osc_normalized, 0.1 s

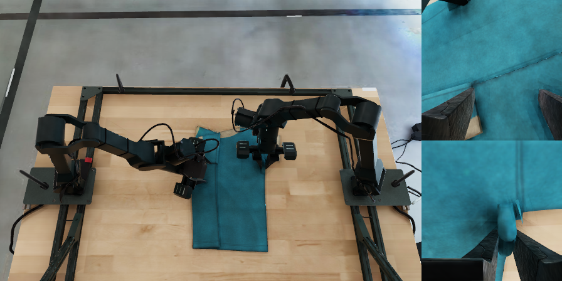R 73 -152 17, -39 -2 -92, -4 -100 4, 12. L 47 41 34, 6 -70 -71, -91 26 -34, 56. Camera -314 42 1051, 42 -2 -91, 0 -100 2

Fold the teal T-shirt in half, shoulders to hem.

[0.000, 0.000, 0.000, 0.000, 0.000, 0.000, 1.00, -0.005, 0.012, -0.043, -0.047, 0.130, 0.074, -0.59]
